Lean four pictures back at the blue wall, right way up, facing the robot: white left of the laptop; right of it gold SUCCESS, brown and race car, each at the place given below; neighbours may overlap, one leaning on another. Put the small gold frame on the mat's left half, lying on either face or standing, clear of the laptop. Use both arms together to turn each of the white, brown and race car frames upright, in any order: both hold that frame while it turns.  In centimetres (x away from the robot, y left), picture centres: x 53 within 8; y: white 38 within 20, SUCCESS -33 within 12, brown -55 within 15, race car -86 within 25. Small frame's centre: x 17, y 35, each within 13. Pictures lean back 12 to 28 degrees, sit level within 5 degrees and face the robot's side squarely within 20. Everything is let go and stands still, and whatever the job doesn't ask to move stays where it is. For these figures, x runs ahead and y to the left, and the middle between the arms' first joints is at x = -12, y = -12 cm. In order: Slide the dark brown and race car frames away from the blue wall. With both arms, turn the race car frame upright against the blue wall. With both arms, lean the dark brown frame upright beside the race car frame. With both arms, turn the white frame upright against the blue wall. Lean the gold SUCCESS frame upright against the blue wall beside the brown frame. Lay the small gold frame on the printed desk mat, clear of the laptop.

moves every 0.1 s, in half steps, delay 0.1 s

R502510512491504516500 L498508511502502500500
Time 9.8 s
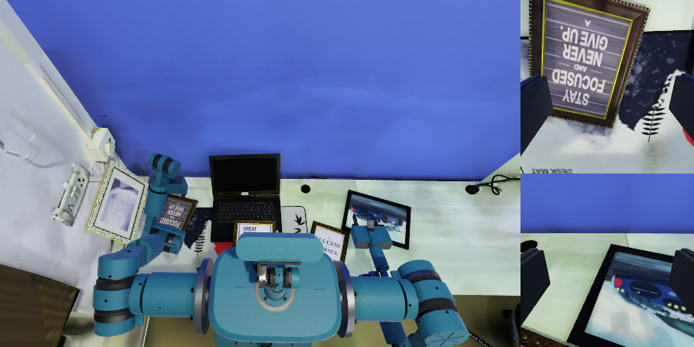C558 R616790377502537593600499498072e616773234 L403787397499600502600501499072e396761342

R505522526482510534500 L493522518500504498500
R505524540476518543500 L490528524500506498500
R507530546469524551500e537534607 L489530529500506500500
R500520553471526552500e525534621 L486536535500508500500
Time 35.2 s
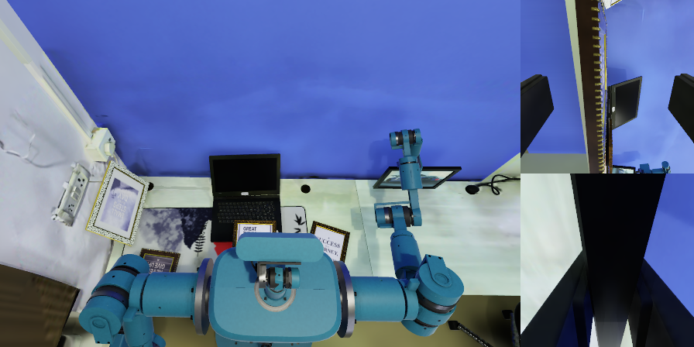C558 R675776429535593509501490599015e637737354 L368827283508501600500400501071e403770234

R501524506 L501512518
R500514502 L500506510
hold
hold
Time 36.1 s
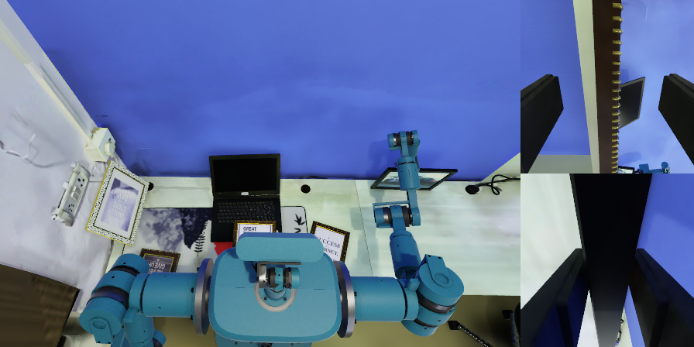C558 R675780430535593509502490599039e637738354 L368829291509501600500400501044e404772237

R500504522516500499518 L505498546500500500492
R499508527520500500500 L503498526
R500510531522500500500 L503498506
R500510531522500500500
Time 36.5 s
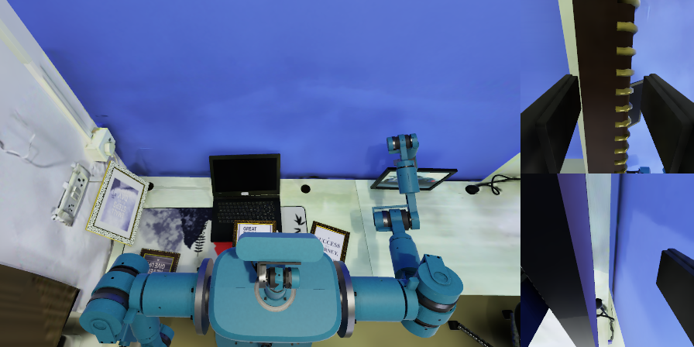C558 R674780437536590524501474597057e637742351 L369828298509500600500400500036e409774240

R500510531524500499500
R502510530522500500500
R502512530522500500500
R501510524520500500500
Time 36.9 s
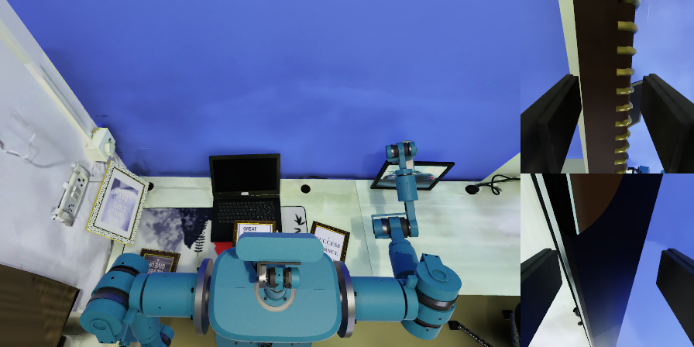C558 R675781445536584540501457590057e637748346 L369828297509500600500400500036e409774240

R499510518516500501500
R500486510508500500500
R500464502
R502448498
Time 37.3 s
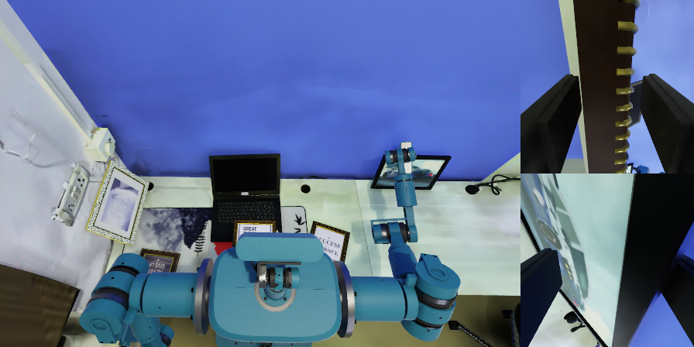C558 R675779447536581546501450587057e638750344 L369828297509500600500400500036e409774240

R501442494
R499450486
R500458478
R502478487
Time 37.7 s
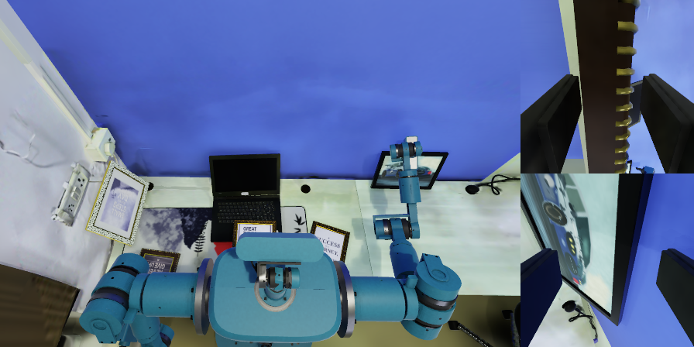C558 R675768443536581546501450587057e639747346 L369828297509500600500400500036e409774240

R500496500
R500500500
hold
hold
R500500500500500500515 L500500500500500500464
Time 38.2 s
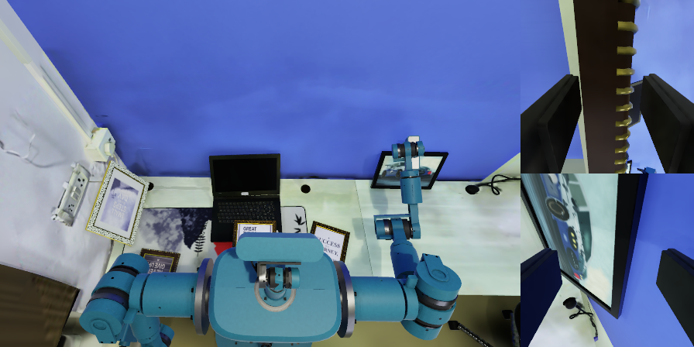C558 R675767443536581546501450587057e639747346 L369828297509500600500400500036e409774240

R500500500500500500515 L500500500500500500464
R500500500500500500505 L500500500500500500477
L500500500502500500486
L500500500502500502486
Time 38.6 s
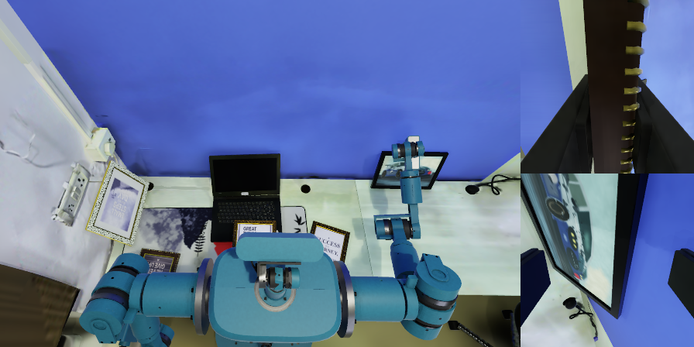C558 R675767443536581546501450587072e639747346 L369829297508500600500400500015e409774240

L498502500500500500486
R477496494494490491500 L500486500
R455490486488480482500 L500470500
R427482481483468473500 L500454500
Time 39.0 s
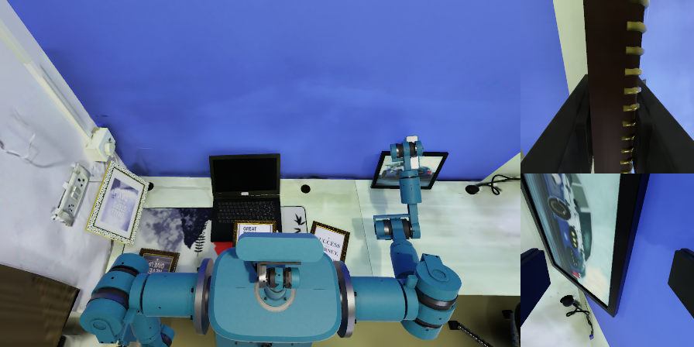C558 R670766442538581545492454588072e638748346 L369826298509500600500400500015e412773239

R406480475477460466500 L502444498
R395478473475456462500 L508440513500508498490
R391476472474452460500 L515440528499516494490
R389476470476452462500e446512506 L534440563497536486490
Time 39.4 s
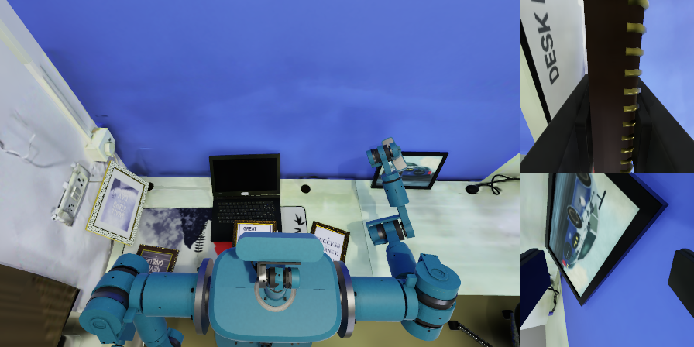C558 R649761436546577544452480585072e631749347 L370813301514501599497400501015e418772237

R390476470476454462500e440512507 L550444594496552478490
R391478472477454464500 L560450603496554478490
R397476473477456466500 L570456603496552480490
R405478471478460468500 L577462604494550481490
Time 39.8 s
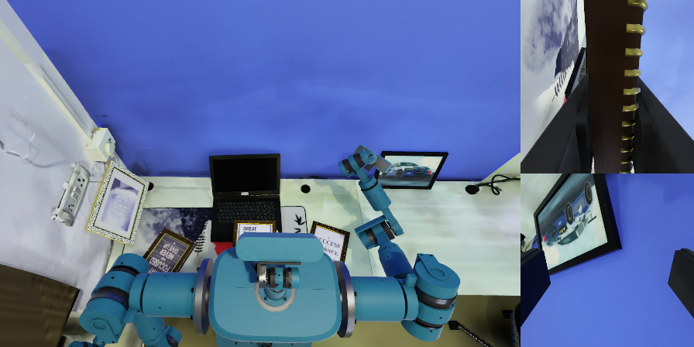C558 R627756429552572547424512564072e622750349 L384802321551499586482402510015e412775242

R412480474480462471500 L580468601494546481490
R416480477482462471500e452502505 L583472596494544481490
R420480476485464472500e450504503 L587476595495542483490e476528590
R422482476485466476500 L591478593495538485490e490524596
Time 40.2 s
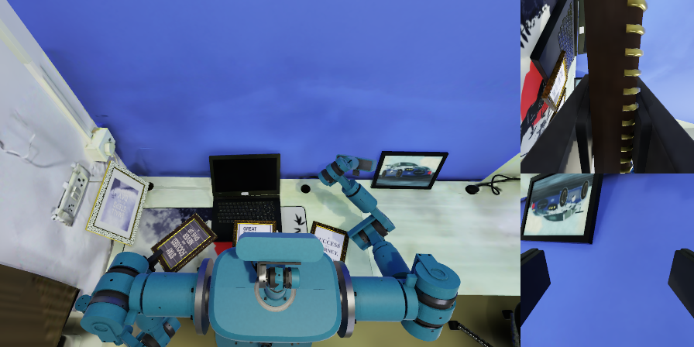C558 R608751423553567552415538537072e614749351 L402796343576495565473407524015e406780256

R426482477483468477500 L593478592495536485490
R428482477483470477500 L596482588495532487490
R429482479486468478500 L600484585493530487490
R433484478486470478500e456496502 L605484580494530489490
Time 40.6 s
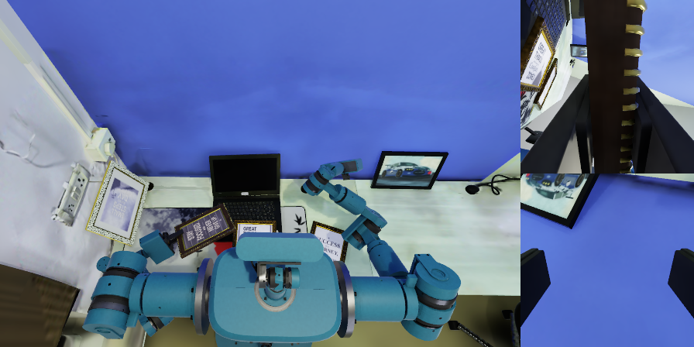C558 R593748418552565556418557510072e605747353 L423791362589489544472411536015e406783276

R437484479486472478500e451498499 L606486578494528491490
R435488478486472480500 L606486576494524491490
R435486478486472480500 L610486575495522493490
R439486479486472480500 L611488569491518496490
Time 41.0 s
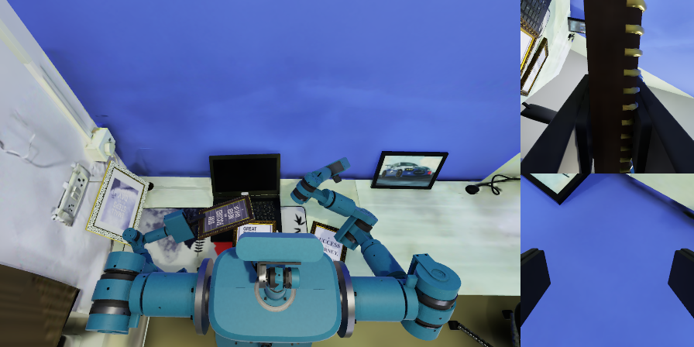C558 R579745413550563559429569486072e597745354 L446789379595486528474415545015e411783294

R439486479486472480500 L614488566491516496490
R441486481488474480500 L614486564491516498490
R441486481488474482500e457490498 L614486562492514500490
R443490478486474482500e456494494 L615486562494512501490
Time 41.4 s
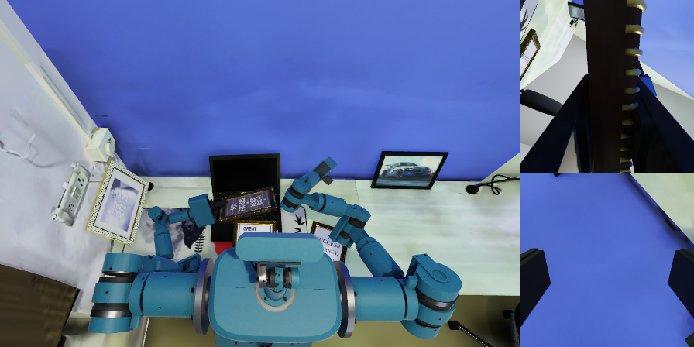C558 R566742409546562563446576465072e589741355 L471786394597486520478418553015e420779310

R443492478486474482500 L617488559494510503490e522476561
R443494478488474482500 L618486555495508507490e522476553
R445494480488476482500 L621488550494506509490
R447496479486476480500 L621484550494502509490
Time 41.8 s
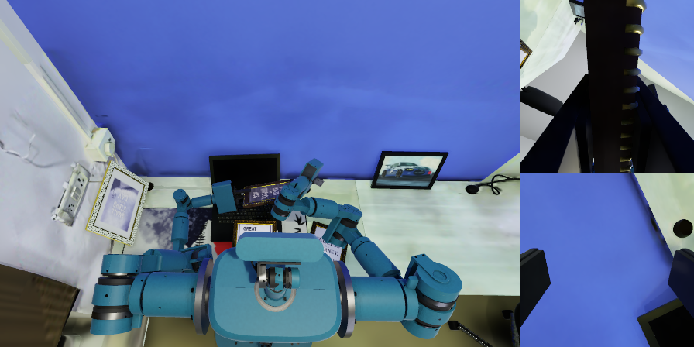C558 R554741404543563565465578448072e581738355 L497784407598492516484420558015e428773322

R445496480488476480500 L621484546492502512490
R445498478488478480500 L620480551490500512490e527470544
R447498477488478480500 L618478553488498514490e519466547
R447504477490478478500e458496483 L612480552489494518490
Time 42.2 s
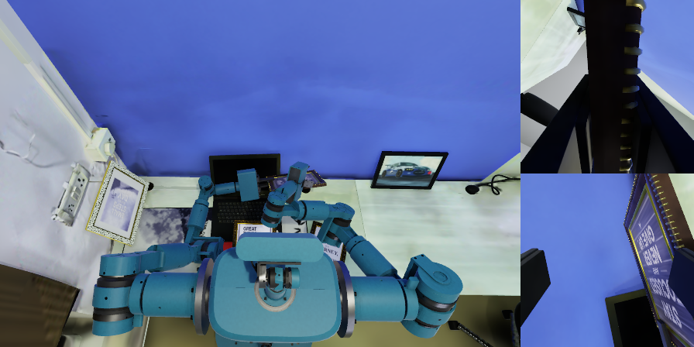C558 R543741399541563566488576436072e573735354 L523779420598503519490424564015e437765332

R447510477489480476500e461488487 L614472554491492518490
R466530494493486483500 L580482538492494514490
R488542514496492491500 L549488521496496509490
R514538530 L522500508
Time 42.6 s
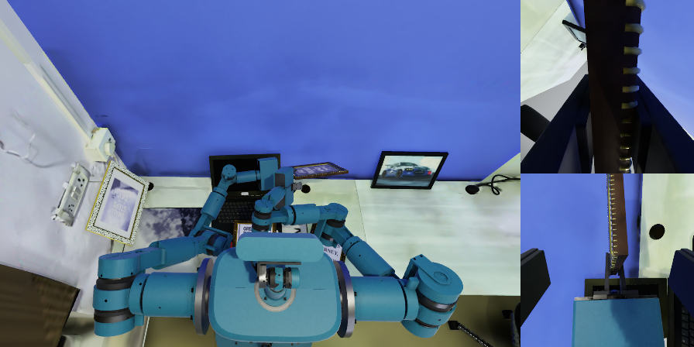C558 R535746398542561568505573432072e570734353 L541774429596513524492427568015e443759339

R527530538 L504508497
R521518523 L499508496e472504511
R507504505e503510495 L499508496e472504511
Re497508494 L495514495
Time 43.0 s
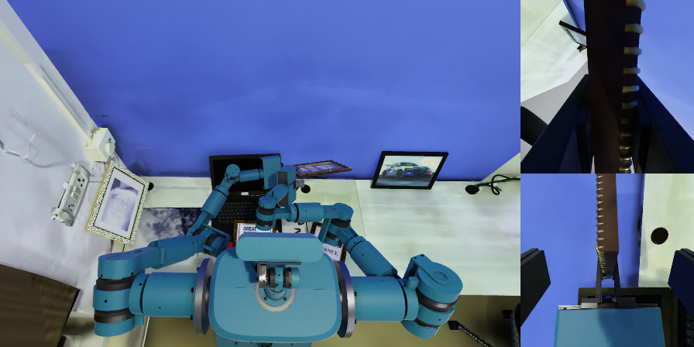C558 R539750403542560568507572431072e574736354 L541774429596514524493427568015e441758341

L498508498
L500506498
hold
hold
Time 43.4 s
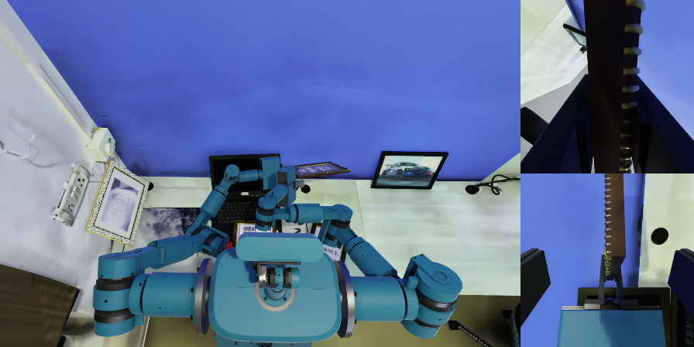C558 R539750403542560568507572431072e574736353 L542774429596514524494427568015e440758341

hold
hold
hold
hold
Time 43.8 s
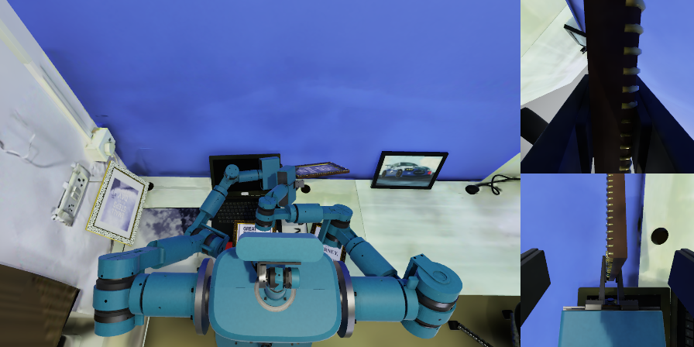C558 R539750403542560568507572431072e574736353 L541775429596514524494427568015e439758341

hold
hold
R507522517501502496468
R515544534502506491468
R524546538501506494480
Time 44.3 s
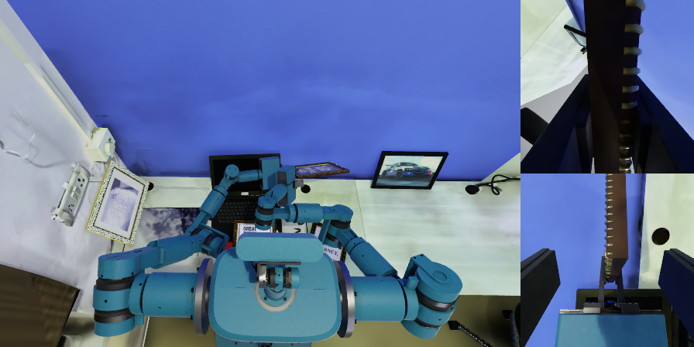C558 R540754407545559567507573432046e575737353 L541775429596514524494427568015e439759341

R525542538501502496494
R527534534
R524526528
R513514516
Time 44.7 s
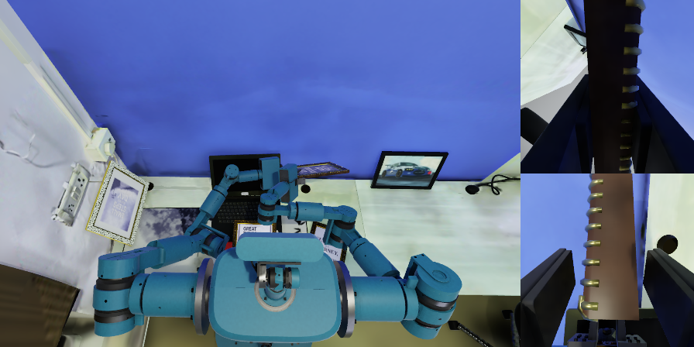C558 R545762414547558567508573432041e579739353 L541775429596514524494427568015e439759341

R505504505
hold
hold
R500500500500500500460
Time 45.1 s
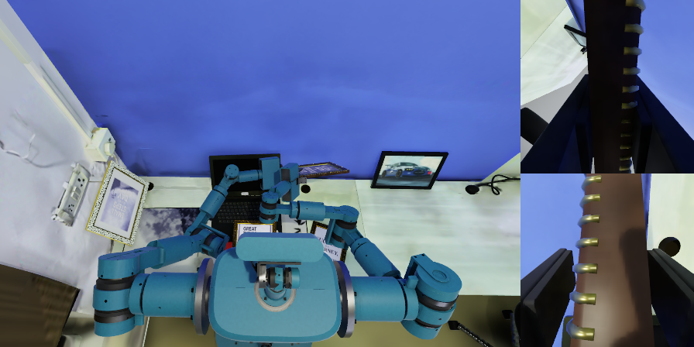C558 R545762415547558567508573432041e580740354 L541775429596514524494427568015e439759341

R500500500500500500460
R500500500500500500473
R500500500498500500486
R500500500498500500486
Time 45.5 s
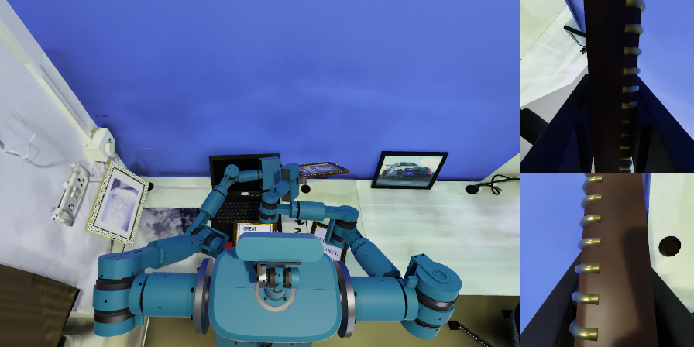C558 R545763415547558567507573432015e580740354 L541775429596514524494427568015e439759341

R500500500500500500486
R494496491498504513490 L490496492498504513490
R486494482498508523490 L481490483499508525490
R477490474497510537490 L467486474497510537490
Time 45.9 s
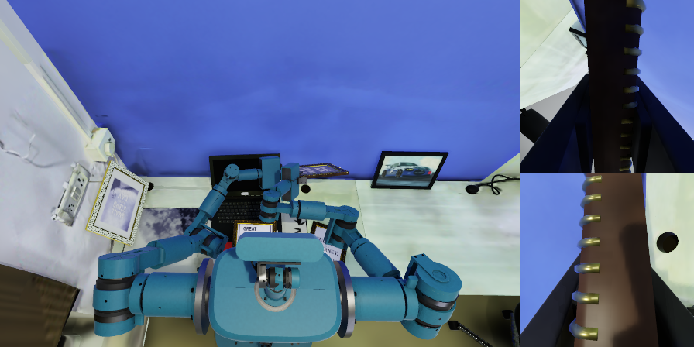C558 R544762413544562565498573432015e580741353 L539774427595523521502427569015e435758344

R469486465493512550490 L457482465495512550490e427478555
R462484460493512558490 L448472463496512556490e422454574
R457486457493512562490 L435478457497514562490
R455484454493508562490 L437464459497510560490
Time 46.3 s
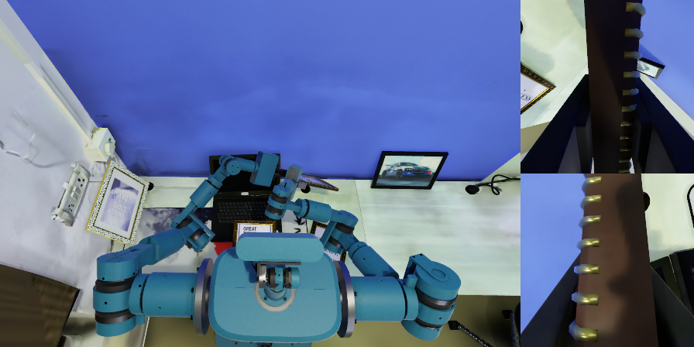C558 R537759404520579558463561430015e579746349 L528770419579561511537439570015e426749355

R450478452493506562490 L437458457497506560490
R447476455492504563490 L433450458497502560490e499392569
R441472456492500563490e510530476 L429446458495500560490e508382564
R435472468495498560490e521526482 L423446470497498558490
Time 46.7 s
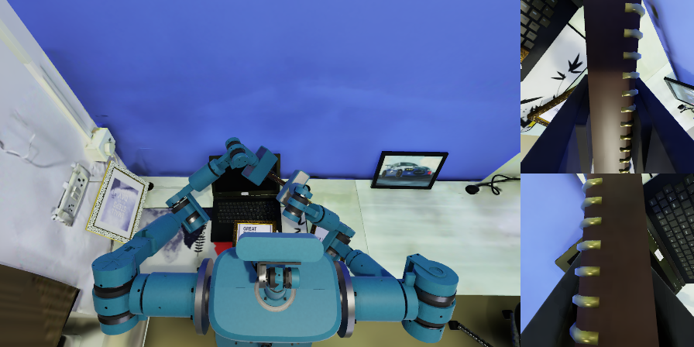C558 R525755394482583553438533428015e579754341 L511760408542591506561467572015e426730367

R437474479496496554490 L425448480500496553490
R447480488496494545490 L436456486500494545490
R454486494499494537490e534526483 L449462491501496536490
R463490497499496529490e542516496 L460470495501496528490
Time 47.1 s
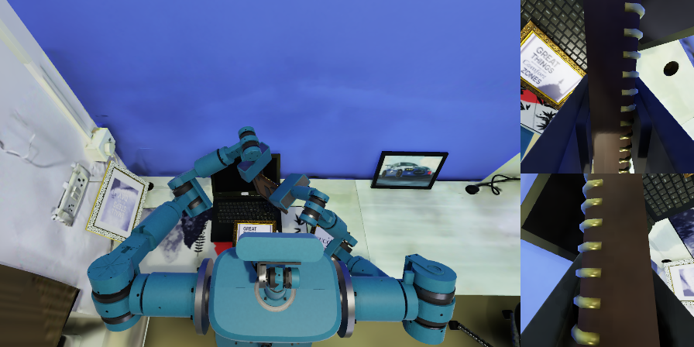C558 R512750391452571551434509425015e582760336 L496751405507600506566491575015e431713373

R474492501501498524490 L467476498500496522490
R486494501501498514490 L484488499500498512490e520494496
Re509498504 Le513508495
Re505496507
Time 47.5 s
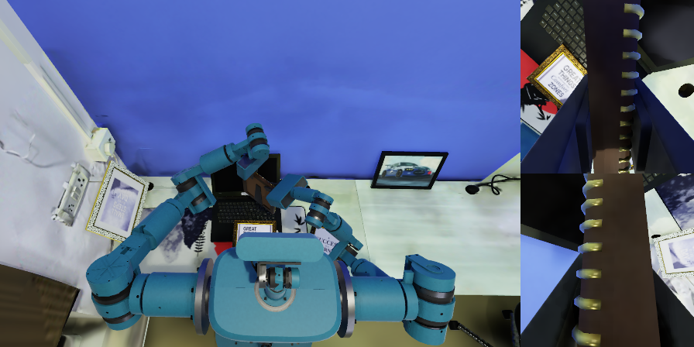C558 R508749391443565550435502424015e587762335 L492748404497600506565498576015e435708374

hold
hold
hold
L500500500500500500540
L500500500500500500540
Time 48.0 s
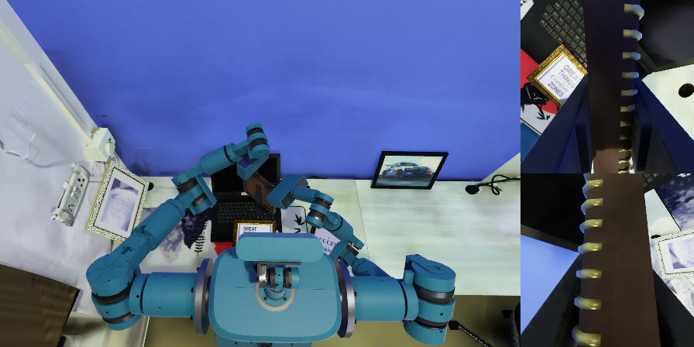C558 R508748391443565550435502424015e588762335 L492748404497600506564498577023e435709373

L500500500500502500540
L500500500500502500532
L500500500500502500517
hold
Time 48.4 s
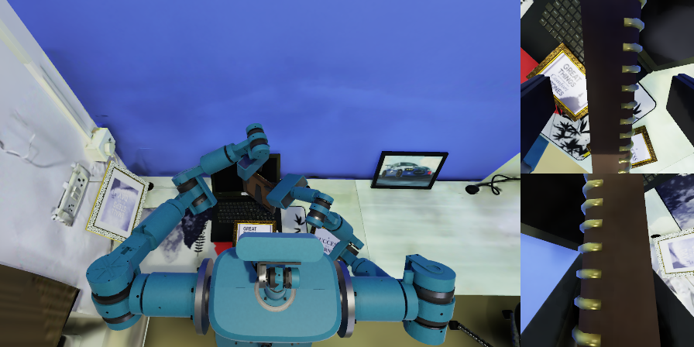C558 R508748391443565550435502424015e587762336 L493748404497600506565498576071e435709373

hold
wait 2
R502520498493506487490 L505494503492506491500
R505536495489512476490 L511486504487510484500
R513536495490520471490e480464532 L505490505492518469500
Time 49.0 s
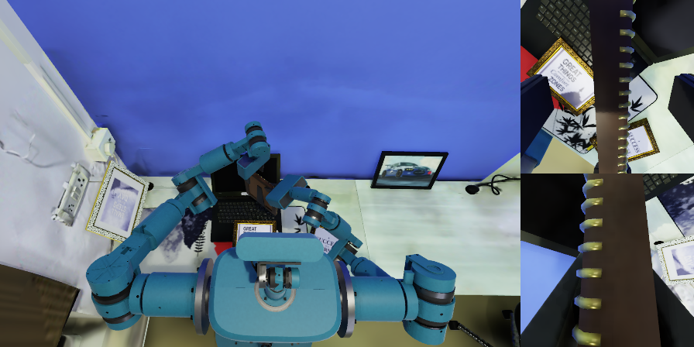C558 R509752391452572550432505427015e585759338 L495747404503600501569497573071e431711373

R524534498492530467490e476458537 L499496506497526454500
R554518508496536480490 L447530502505524452500
R578502512499542496490 L404558496513522453500
R584500515498544500490 L385574493515518459500
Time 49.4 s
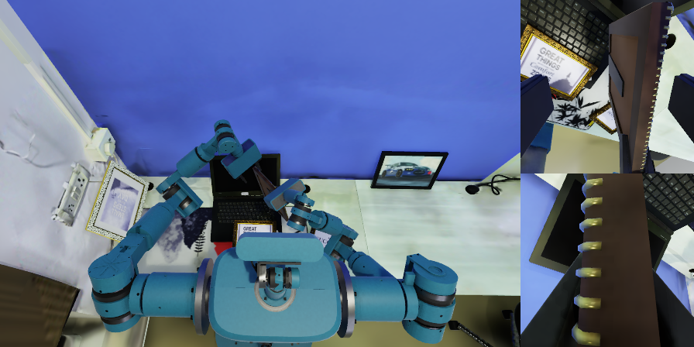C558 R520756392478579557415513448015e582755342 L486751404539592500576468556071e410727368

R580502513498540500490e518498507 L381574494512514465500
R577502518504542497490e520496510 L385574485516512466500
R576502524507544495490 L385576485520510468500
R568506524507544497490 L388578476525508471500
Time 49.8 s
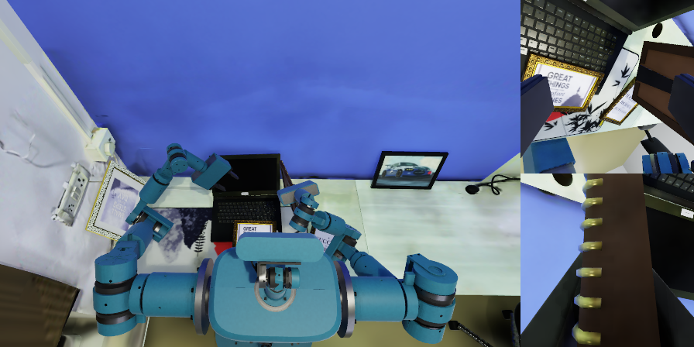C558 R537756396498578562403514479015e585755342 L463766402563577506569440540071e381750347

R566508526507546497490 L385578473526502475500e418584345
R568510526509546496490 L386574469526498479500e437570341
R566510526509544496490 L388572466528496485500
R568510528507546497490e512494512 L392574455529492492500
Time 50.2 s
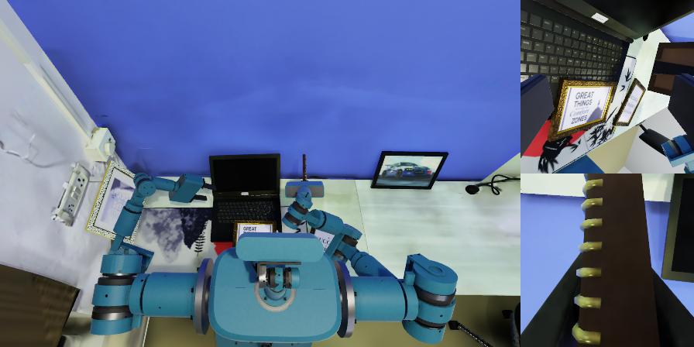C558 R552758402522573564403516515015e586755342 L439780396576562521558422522071e365765314

R568512528510546498490e513492514 L393566451534486496500
R568510528511546496490 L395566442536482497500
R568512528509546496490 L398566434536482499500e537528318
R566510528512546498490 L394552435539478501500e558518332
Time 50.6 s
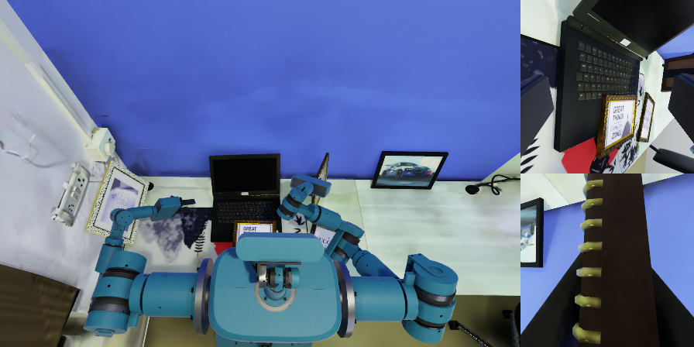C558 R566761408546568557415515550015e587754344 L416792386573550546555416503071e364771279

R566512528512546498490 L393548431541476500500
R566514526510544498490 L396540426537476503500
R566512526510544498490 L392534423532470510500
R564510527510544500490 L394528422532466516500e602498405
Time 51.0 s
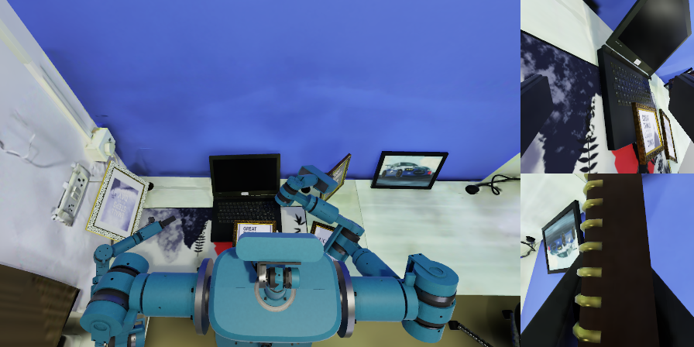C558 R581763414565562543438510578015e587752346 L394800371561533572559420487071e378772250

R564512525510544500490 L397526420532464518500e613500428
R562514525512544500490 L394522422532462520500
R562514525514542501490 L396518424531464523500
R561514523513542502490e503466528 L392514427529464525500
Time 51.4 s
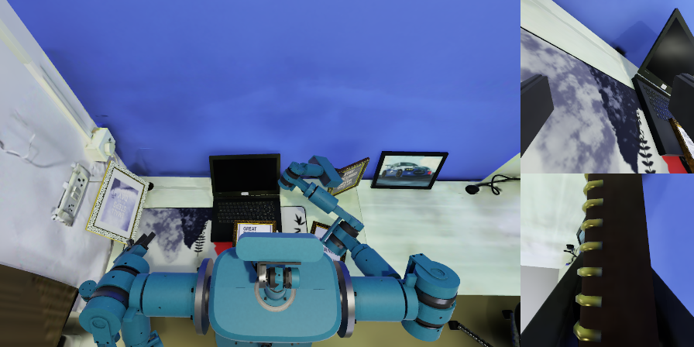C558 R595766419576560526467500594015e586747350 L370804355534520592575436486071e397772238

R559514521513544502490e502458532 L393516429529462525500
R549510521511538504490 L405512441527466523500e545518532
R546512518509532504490 L415506451522470520500e526520540
R531520523507522503490 L435510470515480513500
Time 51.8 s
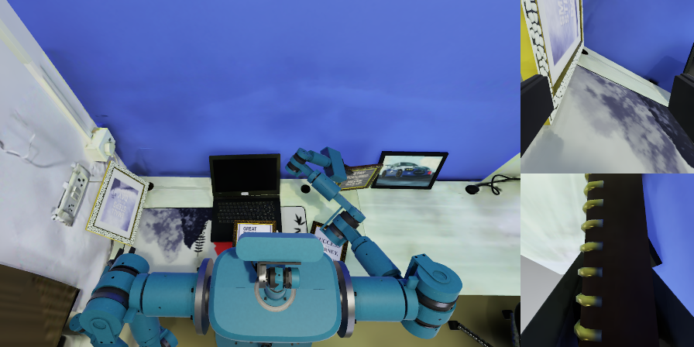C558 R606769424579561509496491599015e585739356 L349807341507504600588453496071e406774240

R517526527502512500490 L452514485509488506500
R508528523 L470514502503494504500
R502530520 L485510517
R499524514 L496506523
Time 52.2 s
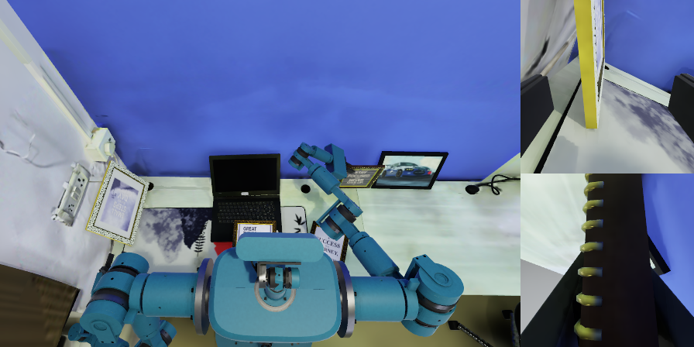C558 R608776429579561505502490599015e581733358 L343810341501500600590455499071e406776245

R500518510 L499504525
R501508504 L499502514
hold
hold
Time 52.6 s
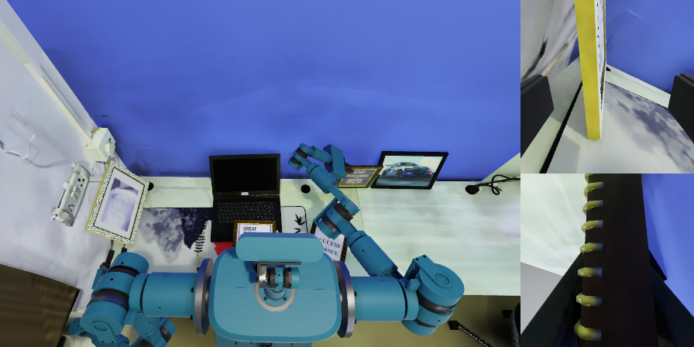C558 R608778431579561505502490599015e578731358 L342810344501500600590455499071e404777247

hold
R500500500500500500540 L502502532502502498500
R500500500500500500540 L502504567
R500502512508500500534 L503500579
